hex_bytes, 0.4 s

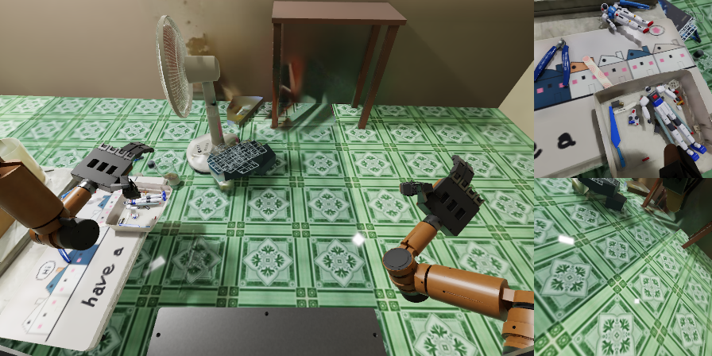R 517 639 566, -15 68 72, -99 -6 -16, 150, tips -94 -46 167, -184 -207 115, -161 -231 111, -37 -90 43, -19 -109 35. L -493 692 637, -3 99 17, -37 -17 92, 151, tips -95 46 167, -183 208 115, -159 231 111, -37 91 42, -19 109 34. Base. Camera 830, 0 73 69, 100 0 0

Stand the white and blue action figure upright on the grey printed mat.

8E27E88D280080080000080080080080080080080080080080080080080080080080D7CD938800800800000800800800800800800800800800800800800800800800800800800
